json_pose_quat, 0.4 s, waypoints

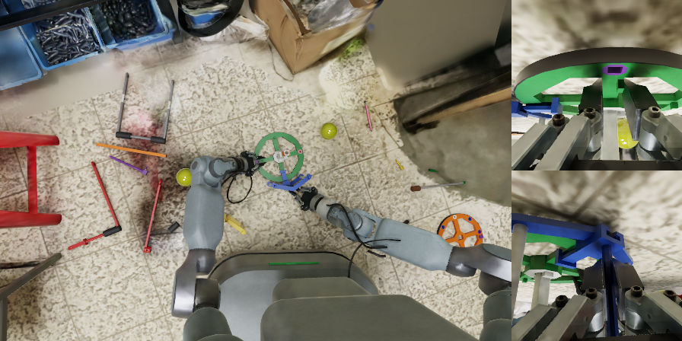R 278 -16 39, 40 61 -69, -85 52 -3, 8. L 382 70 11, 17 -69 -71, 97 23 0, 16. Camera 293 200 1105, 5 -9 -100, -1 -100 9
{"right": {"position": [0.278, -0.016, 0.039], "rotation": [0.351, -0.455, 0.798, 0.181], "gripper": 0.008}, "left": {"position": [0.382, 0.070, 0.011], "rotation": [0.302, 0.572, 0.725, -0.235], "gripper": 0.016}}

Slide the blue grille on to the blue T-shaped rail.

{"right": {"position": [0.282, -0.014, 0.039], "rotation": [0.352, -0.455, 0.798, 0.182], "gripper": 0.000}, "left": {"rotation": [0.301, 0.571, 0.726, -0.237], "gripper": 0.000}}
